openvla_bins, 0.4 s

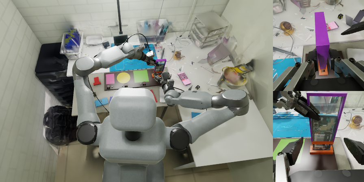R 191 -148 1231, -11 -62 78, 99 -9 6, 87. L 168 -214 1241, 77 24 60, 11 87 -49, 18. Camera 1140, 1 -50 -87

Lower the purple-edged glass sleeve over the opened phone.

128 128 128 128 128 128 223 127 135 140 128 130 126 0
